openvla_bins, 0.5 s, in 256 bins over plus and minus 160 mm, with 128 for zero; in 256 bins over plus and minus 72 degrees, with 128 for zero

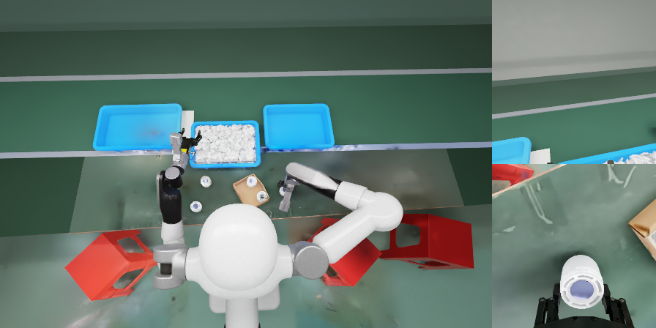R 209 125 1237, 0 33 94, -96 -27 10, 52. L -259 -149 1111, 14 -82 56, 99 14 -4, 69. Camera 1273, 1 -32 -95

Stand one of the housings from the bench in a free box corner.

56 136 75 128 128 128 42 128 128 128 128 128 128 255
